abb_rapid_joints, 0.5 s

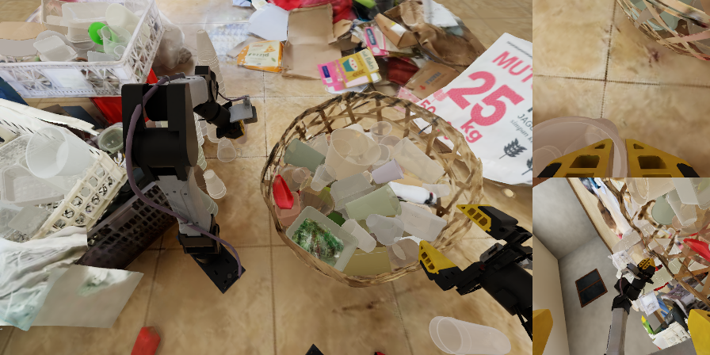R joints -13 76 63 -42 -67 64, 314 -132 466, 41 86 -31, -52 -5 -85, 87. L joints 45 102 70 -44 32 82, 319 424 287, 52 -21 -83, -60 -78 -18, 6. Camera 0 0 860, 37 36 -86, 70 -72 0
T_ROB_R: MoveAbsJ [-12.8,75.8,63.2,-42.3,-67.4,63.8], vmax, fine, tool0;
T_ROB_R: g_MoveTo 87.1;
T_ROB_L: MoveAbsJ [45.4,102.2,70.5,-44.4,31.7,82.3], vmax, fine, tool0;
T_ROB_L: g_MoveTo 6.1;

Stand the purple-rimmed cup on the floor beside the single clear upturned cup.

T_ROB_R: g_MoveTo 87.9;
T_ROB_L: MoveAbsJ [45.2,118.7,52.1,-8.0,29.3,72.6], vmax, fine, tool0;
T_ROB_L: g_MoveTo 2.3;
